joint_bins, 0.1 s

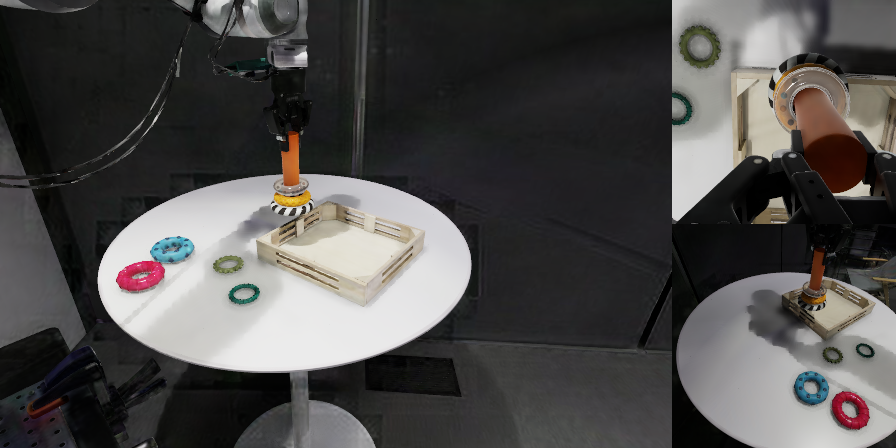R joints 10 40 10 -69 -6 108 99, 707 219 256, -1 0 -100, 98 20 -1, 39. Camera 171 -472 510, 62 63 -47, 71 -70 2

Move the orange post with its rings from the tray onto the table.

131 125 129 123 128 130 132 1
